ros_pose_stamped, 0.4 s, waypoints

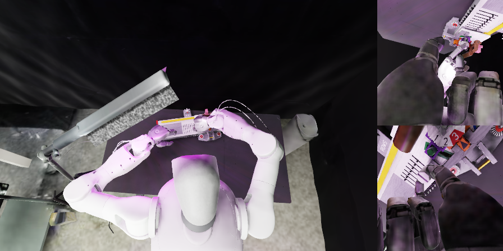R 535 -26 111, 50 9 -86, 12 -99 -3, 18, tips -42 -82 196, -42 -109 197, -26 -79 97, -5 -80 91, 14 -85 82. L 413 133 194, 12 -45 -88, 92 -30 27, 36, tips -45 79 194, -44 126 194, -22 83 95, -3 85 90, 15 90 78. Camera 7 29 1301, 40 1 -91, 1 -100 -1
right_pose: {position: {x: 0.5346, y: -0.0263, z: 0.1111}, orientation: {x: -0.964, y: -0.056, z: -0.259, w: 0.032}}
right_gripper: {position: 0.0182}
right_thumb: {thumb_x: -0.0419, thumb_y: -0.0819, thumb_z: 0.1961}
right_index: {index_x: -0.0418, index_y: -0.1090, index_z: 0.1967}
right_middle: {middle_x: -0.0255, middle_y: -0.0787, middle_z: 0.0970}
right_ring: {ring_x: -0.0045, ring_y: -0.0804, ring_z: 0.0908}
right_little: {little_x: 0.0140, little_y: -0.0847, little_z: 0.0818}
left_pose: {position: {x: 0.4134, y: 0.1326, z: 0.1939}, orientation: {x: 0.801, y: 0.548, z: -0.082, w: 0.226}}
left_gripper: {position: 0.0361}
left_thumb: {thumb_x: -0.0445, thumb_y: 0.0792, thumb_z: 0.1938}
left_index: {index_x: -0.0438, index_y: 0.1258, index_z: 0.1944}
left_middle: {middle_x: -0.0222, middle_y: 0.0832, middle_z: 0.0954}
left_ring: {ring_x: -0.0031, ring_y: 0.0850, ring_z: 0.0897}
left_little: {little_x: 0.0154, little_y: 0.0899, little_z: 0.0781}

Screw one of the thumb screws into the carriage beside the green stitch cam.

right_pose: {position: {x: 0.5318, y: -0.0264, z: 0.1036}, orientation: {x: -0.963, y: -0.050, z: -0.259, w: 0.049}}
right_gripper: {position: 0.0000}
left_pose: {position: {x: 0.4134, y: 0.1326, z: 0.1941}, orientation: {x: 0.801, y: 0.548, z: -0.082, w: 0.226}}
left_gripper: {position: 0.0379}
left_thumb: {thumb_x: -0.0444, thumb_y: 0.0794, thumb_z: 0.1938}
left_index: {index_x: -0.0437, index_y: 0.1255, index_z: 0.1943}
left_middle: {middle_x: -0.0222, middle_y: 0.0833, middle_z: 0.0953}
